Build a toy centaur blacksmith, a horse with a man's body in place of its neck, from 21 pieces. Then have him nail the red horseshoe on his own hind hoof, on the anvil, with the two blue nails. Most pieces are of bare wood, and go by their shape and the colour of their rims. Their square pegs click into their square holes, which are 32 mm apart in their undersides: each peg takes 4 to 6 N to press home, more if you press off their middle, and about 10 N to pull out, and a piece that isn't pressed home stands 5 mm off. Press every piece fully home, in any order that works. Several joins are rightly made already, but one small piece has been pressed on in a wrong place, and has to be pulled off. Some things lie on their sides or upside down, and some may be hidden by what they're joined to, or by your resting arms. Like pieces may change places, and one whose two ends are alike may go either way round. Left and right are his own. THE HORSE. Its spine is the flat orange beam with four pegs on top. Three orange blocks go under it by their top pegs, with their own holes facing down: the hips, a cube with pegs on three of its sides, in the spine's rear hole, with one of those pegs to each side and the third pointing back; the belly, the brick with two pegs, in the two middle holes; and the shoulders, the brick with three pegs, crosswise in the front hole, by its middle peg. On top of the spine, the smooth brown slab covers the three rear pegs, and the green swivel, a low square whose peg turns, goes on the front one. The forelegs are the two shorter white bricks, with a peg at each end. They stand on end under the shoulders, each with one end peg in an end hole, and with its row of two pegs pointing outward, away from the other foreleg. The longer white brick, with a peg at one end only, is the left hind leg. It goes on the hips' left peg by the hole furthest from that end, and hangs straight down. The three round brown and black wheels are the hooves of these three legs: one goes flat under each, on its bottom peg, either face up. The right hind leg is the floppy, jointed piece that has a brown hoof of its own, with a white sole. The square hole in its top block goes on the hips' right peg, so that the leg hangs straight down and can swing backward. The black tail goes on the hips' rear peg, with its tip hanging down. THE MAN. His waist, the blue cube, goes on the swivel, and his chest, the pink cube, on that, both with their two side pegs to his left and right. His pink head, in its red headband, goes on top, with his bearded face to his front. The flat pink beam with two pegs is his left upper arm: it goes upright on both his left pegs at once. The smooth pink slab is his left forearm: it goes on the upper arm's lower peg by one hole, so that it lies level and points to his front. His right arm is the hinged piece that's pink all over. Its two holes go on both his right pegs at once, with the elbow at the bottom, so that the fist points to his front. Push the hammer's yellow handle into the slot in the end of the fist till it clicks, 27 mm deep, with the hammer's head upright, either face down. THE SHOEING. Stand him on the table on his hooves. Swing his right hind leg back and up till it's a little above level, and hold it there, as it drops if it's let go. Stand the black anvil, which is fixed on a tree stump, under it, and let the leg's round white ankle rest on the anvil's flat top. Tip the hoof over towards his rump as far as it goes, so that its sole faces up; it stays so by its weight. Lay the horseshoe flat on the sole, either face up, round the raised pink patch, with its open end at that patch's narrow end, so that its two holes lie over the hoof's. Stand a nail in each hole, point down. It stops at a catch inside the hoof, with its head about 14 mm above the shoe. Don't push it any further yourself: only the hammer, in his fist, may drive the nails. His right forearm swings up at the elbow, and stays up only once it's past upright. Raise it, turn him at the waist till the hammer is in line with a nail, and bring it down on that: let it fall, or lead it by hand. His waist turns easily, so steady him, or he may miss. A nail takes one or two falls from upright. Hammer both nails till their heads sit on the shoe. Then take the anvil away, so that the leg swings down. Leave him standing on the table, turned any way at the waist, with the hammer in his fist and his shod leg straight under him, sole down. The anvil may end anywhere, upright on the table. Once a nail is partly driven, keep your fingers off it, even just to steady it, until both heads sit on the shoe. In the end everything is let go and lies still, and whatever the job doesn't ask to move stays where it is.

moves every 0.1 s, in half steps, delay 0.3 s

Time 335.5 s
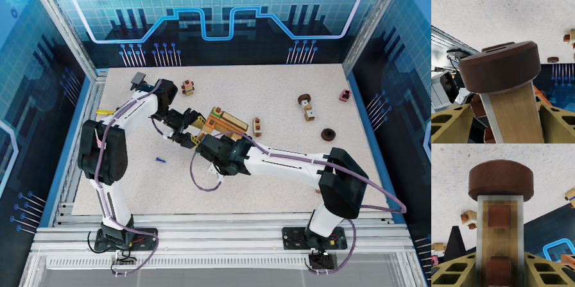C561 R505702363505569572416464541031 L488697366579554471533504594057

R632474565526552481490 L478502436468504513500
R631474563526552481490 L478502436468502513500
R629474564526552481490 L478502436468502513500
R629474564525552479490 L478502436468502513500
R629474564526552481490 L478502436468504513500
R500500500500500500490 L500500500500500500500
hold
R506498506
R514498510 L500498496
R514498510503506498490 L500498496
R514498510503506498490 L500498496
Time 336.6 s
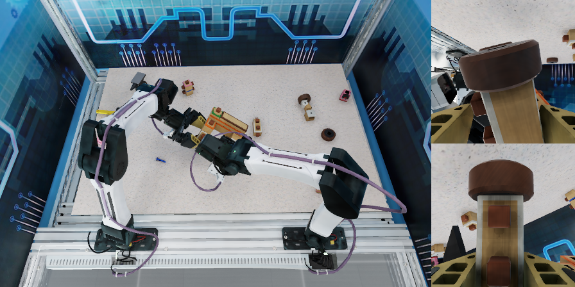C561 R505702363505570572416464541031 L488697366579555471532503595057

R510498508502504499490 L500498496
R504500502502502499490 L500498496
R501500502500500500490 L500498496
hold
R502500503
R502498503
R503498505
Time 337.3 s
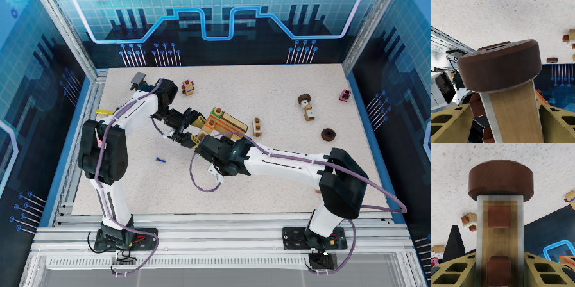C561 R505702363505570571416464541031 L488697366579555471532504595057

R503498505
R503498505
R503498505
R503498505
R503498505
R503498505
R503498505
R503498505
R503498505
R503498505
R502498503
hold
hold
L500500500
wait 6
R525500517500508500490 L503508498507504503500
R551500531500518500490 L507514496514508503500
R574500545500526500490 L508520495520512506500
R597504554503536498490 L511526491524516508500
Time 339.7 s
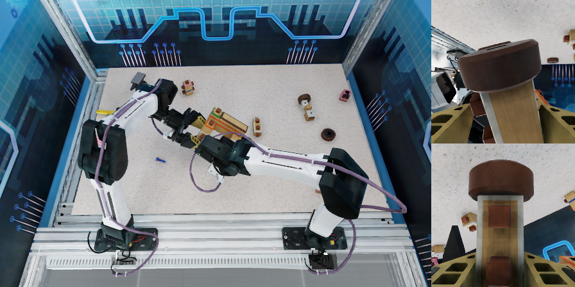C561 R505702362504570571416464541031 L488697366578555471533504594057

R615506564505544497490 L509532485522518512500
R631506575508554495490 L507536477523520514500
R651504584510562494490 L505538471523524514500
R640500574513562491490 L500534462516522514500
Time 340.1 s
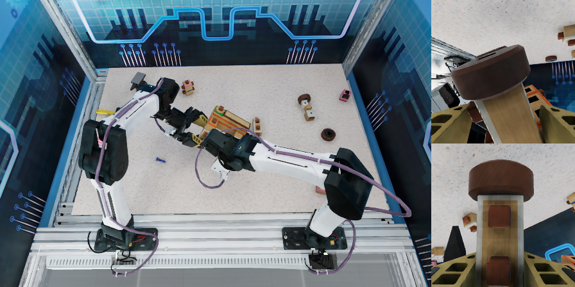C561 R508702364502573568416464541031 L489698368578557474535495594058

R629496564517560489490 L494530454506520513500
R645492571520568487490 L493532445504522514500
R641490569522568486490 L492530443497518514500
R637488566524568485490 L491528442496518512500
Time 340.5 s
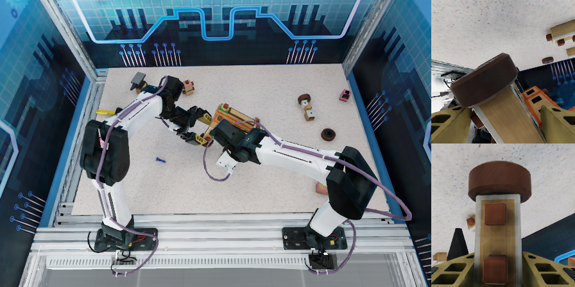C561 R512704368502577564418465544033 L491700372576562480539482590059

R635486566526568485490 L489524438491518513500
R634484564526568485490 L488522437491518513500
R634484564526568485490 L488522437490518511500
R634486564526568485490 L488522437490518511500
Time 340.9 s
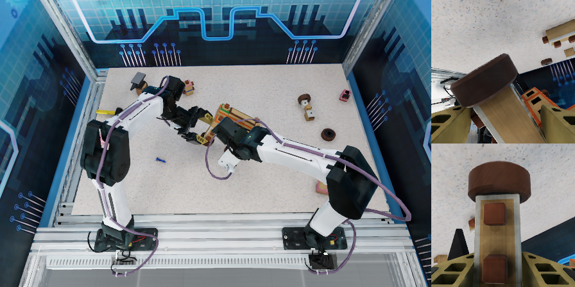C561 R513704369501579562418466545033 L492701373575564482540478589059

R634484564526568485490 L488522437490518511500
R634486564526568485490 L488522437490518511500
R634484564526568485490 L488522437490518511500
R634484564528568484490 L488522437490518511500
R634486564528568484490 L488522437490518511500
R634484564528568484490 L488522437490518511500
R634484564528568484490 L490522435490518511500
R500500500500500500490 L500500500500500500500
hold
R507500503 L502500499
R509500503503506501490
R509500503503508501490
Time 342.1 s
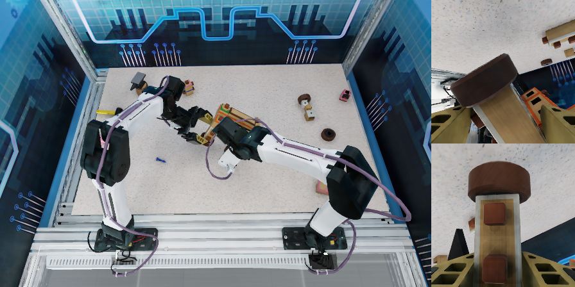C561 R513704369500579561417466545033 L492701373575564482540478589059

R510500505503508501490 L500500500496500500514
R510498505503508501490 L498498501489498502514
R509498506503508501490 L498498504484496505508
R507496507503508501490 L497498509483494506500
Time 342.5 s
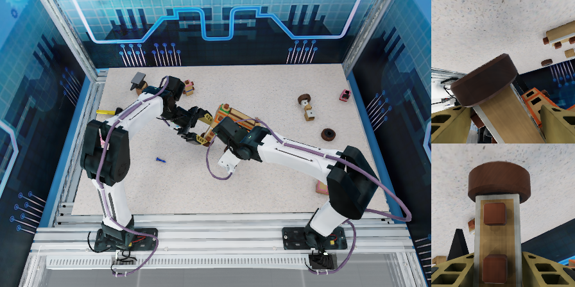C561 R513704368500579561417466544033 L492701373575564482540479589061

R507496507503508501490 L495502510478492507500
R506496506503508501490 L494504509477490508500
R506496506503508501490 L484498512480490506500
R506496506504508502490 L474492515484490505500
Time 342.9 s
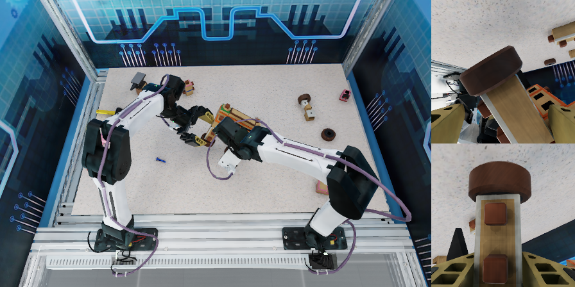C561 R513705368500579561417467544033 L492700372574563478541484590072

R506496506504508502490 L466486517486492504500
R506496506503508501490 L460488519488492508500
R504496507504508502490 L457494518489494509500
R503494508504508502490 L453504519489494512500
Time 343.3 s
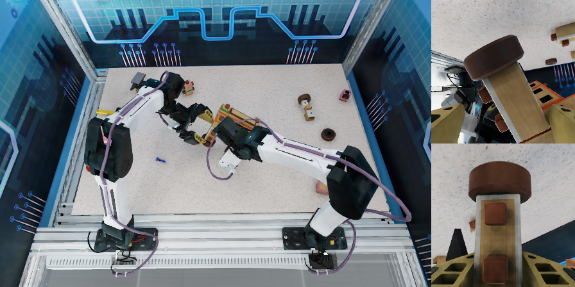C561 R513705368500580560417467544033 L491697372574562475540490591072

R503494508505508504490 L461518518489494512500
R503494508505508504490 L471526514490494514500
R503494508505508504490 L479532511490494514500
R503494508505508504490 L484532515491494513500
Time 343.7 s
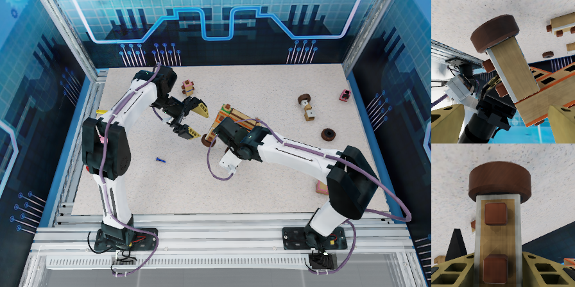C561 R514705368501580560416468544033 L487690373576560474539490592072

R501494509505508504490 L485532517494494513500
R501494509505506504490 L484532520496494512500
R500494507505506504490 L484532520496494512500
R500494507505506504490 L484532520496494512500
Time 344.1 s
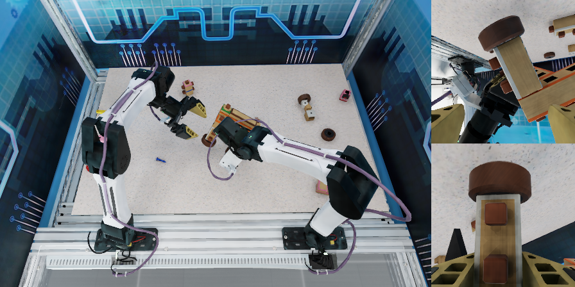C561 R514705368501580560417468545033 L485690372575560473539493592072

R499492506505506504490 L484532520496494512500
R500492507505506504490 L484532520496494512500
R500492507505506504490 L484532520494494513500
R499492506505506504490 L484532520494494513500
R500492507505506504490 L484532520494492513500
R499492506505506504490 L485532517496492512500
R499492506505506504490 L485532517496492512500
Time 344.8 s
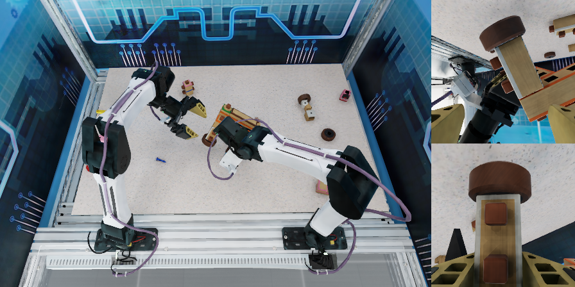C561 R514705368501580560417468545033 L485690373575560472539493592072

R499492506505506504490 L485532517496492512500
R500492507505506504490 L485532517496492512500
R500492507505506504490 L485532517496492512500
R499492506505506504490 L485532517496494512500
R499494506505506504490 L486532516496494512500
R500494507504506502490 L490526514499496510500
R499492506506506501490 L492518510500498507500
